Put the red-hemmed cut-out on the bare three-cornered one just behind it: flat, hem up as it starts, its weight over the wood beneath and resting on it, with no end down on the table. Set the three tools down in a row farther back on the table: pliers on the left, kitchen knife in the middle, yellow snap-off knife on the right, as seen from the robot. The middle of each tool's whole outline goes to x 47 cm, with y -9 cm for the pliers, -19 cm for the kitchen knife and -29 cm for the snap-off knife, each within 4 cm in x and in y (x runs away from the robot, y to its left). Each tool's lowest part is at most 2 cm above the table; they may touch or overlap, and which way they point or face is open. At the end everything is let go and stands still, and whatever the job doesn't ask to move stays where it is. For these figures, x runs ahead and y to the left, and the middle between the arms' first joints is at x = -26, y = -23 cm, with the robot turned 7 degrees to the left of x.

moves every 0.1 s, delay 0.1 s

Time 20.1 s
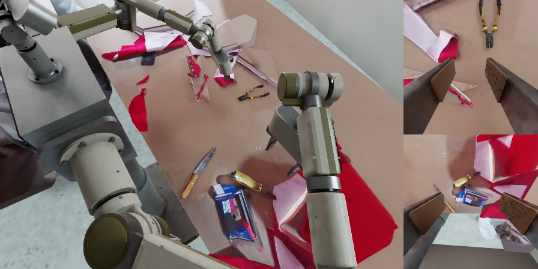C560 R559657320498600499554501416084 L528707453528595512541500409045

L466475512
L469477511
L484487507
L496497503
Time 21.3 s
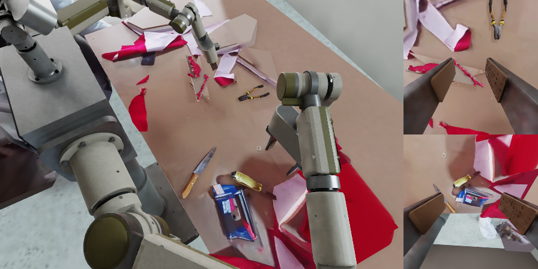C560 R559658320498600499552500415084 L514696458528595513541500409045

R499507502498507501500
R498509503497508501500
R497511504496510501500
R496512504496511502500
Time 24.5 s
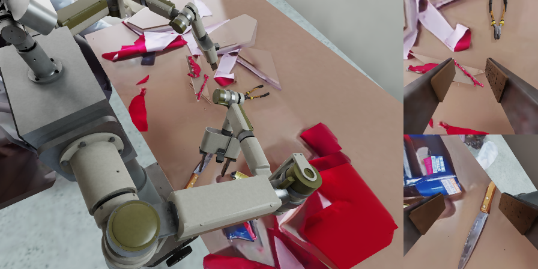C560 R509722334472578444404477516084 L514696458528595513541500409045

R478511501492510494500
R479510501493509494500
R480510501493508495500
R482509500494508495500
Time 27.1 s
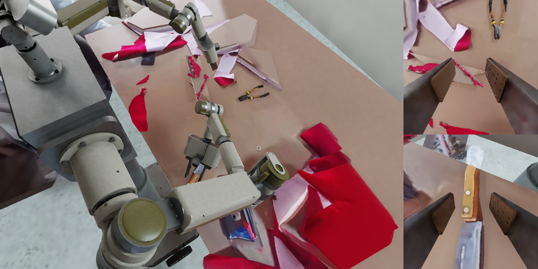C560 R492739333469571437411501545054 L514696458528595513541500409045

R500502500500500500460
R500500500500500500460
R500500500500500500468
R500500500500500500471
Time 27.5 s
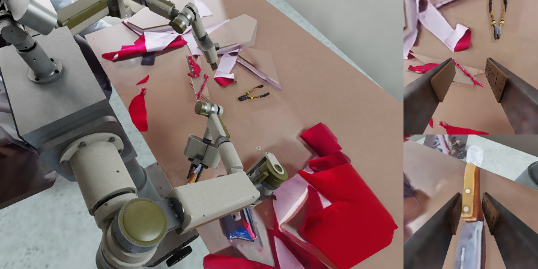C560 R492740333469571437411501545030 L514696458528595513541500409045

R500500500500500500471
R500500500500500500471
R500487500
R500474500
R508464506500496500490
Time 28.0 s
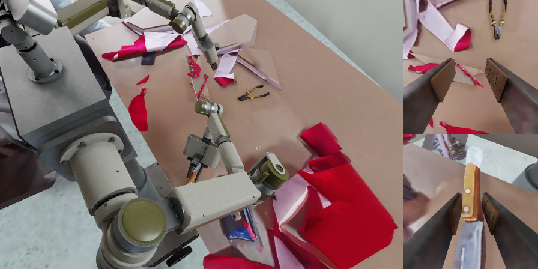C560 R492735333468571437411501546030 L514696458528595513541500409045

R515459512500492500490
R518465518501487500490
R520474521501484500490
R520476522500483499490
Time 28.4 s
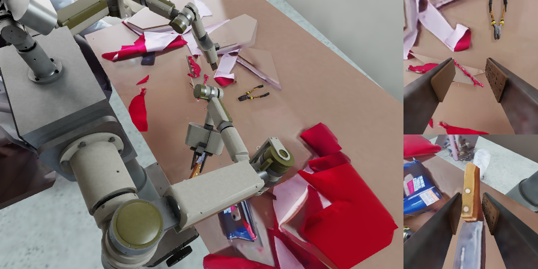C560 R498721338478571433405500532030 L514696458528595513541500409045

R520476522500483499490
R520477522501483500490
R520477521501483500490
R519476521500484500490
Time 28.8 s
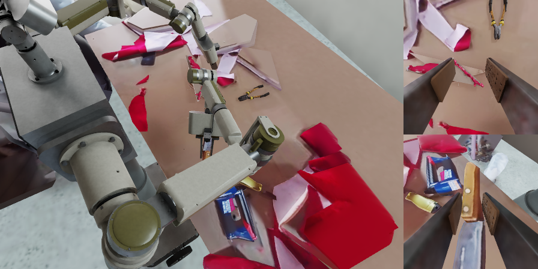C560 R509710348499571430400500502030 L514696458528595513541500409045

R520476521500483500490
R520476521500483499490
R520476521500483499490
R520477521501483500490
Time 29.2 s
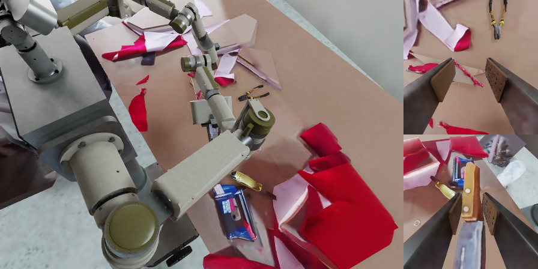C560 R518699357517571431403500475030 L514696458528595513541500409045

R520476521501484499490
R520476521500483499490
R520476521500483500490
R520476521500487500490
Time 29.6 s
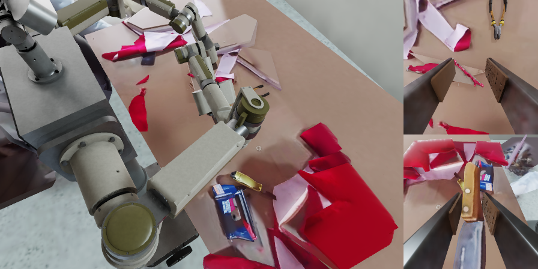C560 R526691365533571438412500453030 L514696458528595513541500409045

R521475521500491499490
R512485512501496499490
R502496503
hold
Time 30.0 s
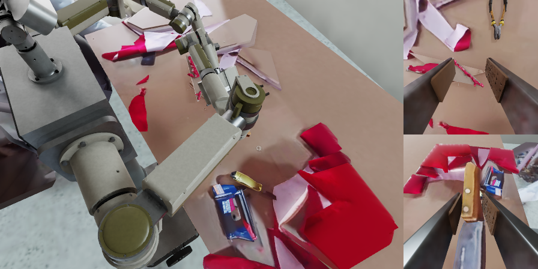C560 R533682372540571442417501444030 L514696458528595513541500409045

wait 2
R501502502
R504508506501498502490
R507515511503495505490
R512522516505493506490
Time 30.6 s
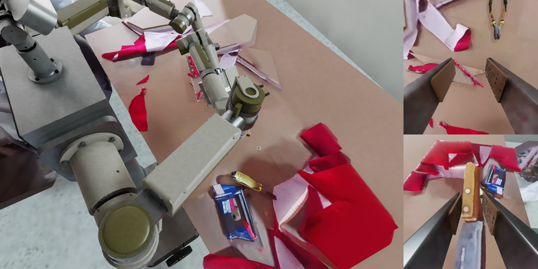C560 R534685374540573444419500442030 L514696458528595513541500409045

R516527521506491506490
R520531525507489506490
R524534529508486506490
R528535532508484506490
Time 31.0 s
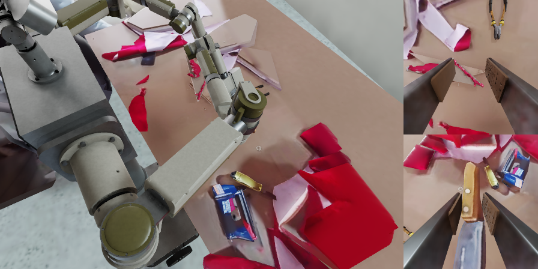C560 R541697385540582459430499429030 L514696458528595513541500409045

R532535534508481505490
R535533535507479503490
R537531535506478501490
R539529535506476498490
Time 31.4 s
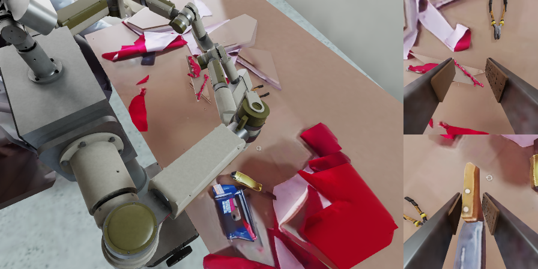C560 R558714404545588486460506409030 L514696458528595513541500409045

R539526533505475496490
R538523531503474495490
R536520528502474493490
R533517525501475492490
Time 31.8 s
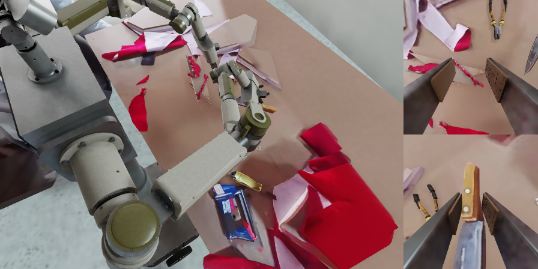C560 R574723420552584512501513401030 L514696458528595513541500409045

R530515522499475491490
R526513520498476490490
R521512515498479490490
R516510512498482491490
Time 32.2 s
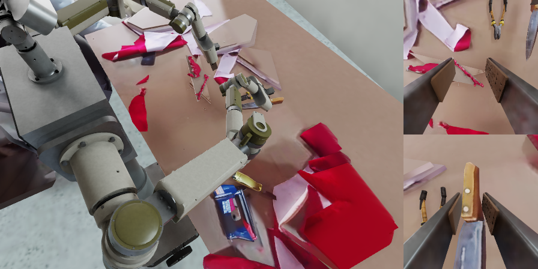C560 R586728430556576532539509409030 L514696458528595513541500409045

R513509510498484492490
R509507508498487493490
R506505504498491495490
R503503502499495498490
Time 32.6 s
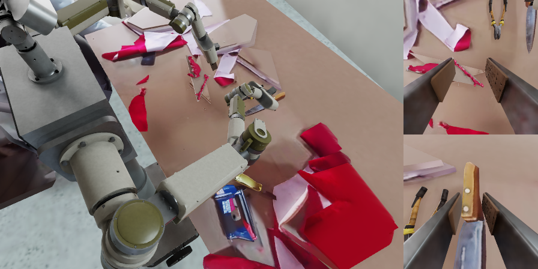C560 R590731434557571541558501418030 L514696458528595513541500409045

R502501500
hold
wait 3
R499502500500501499490
R498503499500503499490
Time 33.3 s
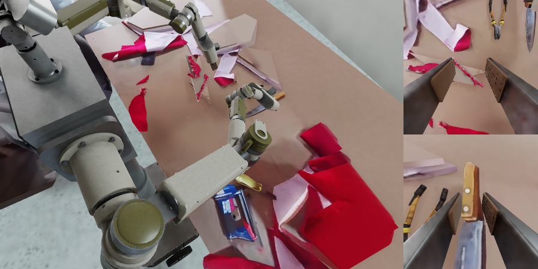C560 R591731434557571541558500419030 L514696458528595513541500409045

R498508500
R499512501
R500514500
R499514500
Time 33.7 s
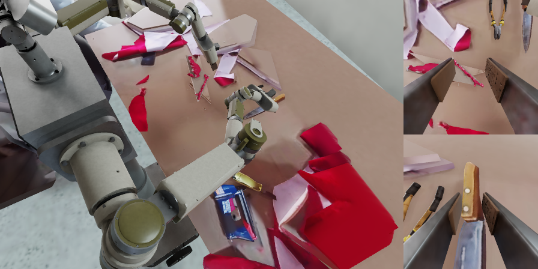C560 R591735434558571540557500418030 L514696458528595513541500409045

R499510500
R499506500
R499505500
R499503500500500500520
